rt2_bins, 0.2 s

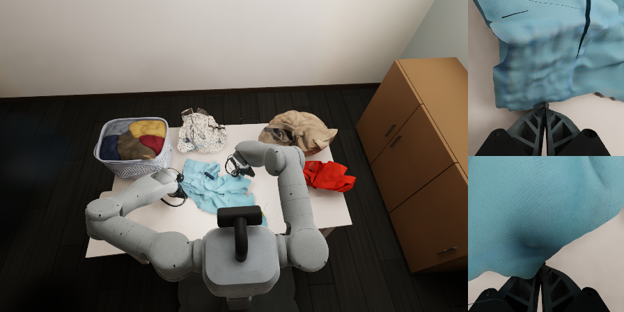R 502 -44 49, 14 5 -99, 67 73 13, 0. L 414 276 22, 19 -10 -98, -57 -82 -3, 0. Camera -197 24 1309, 54 -3 -84, -5 -100 0

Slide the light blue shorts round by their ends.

0 128 122 128 128 130 122 255 137 125 128 129 126 121 255
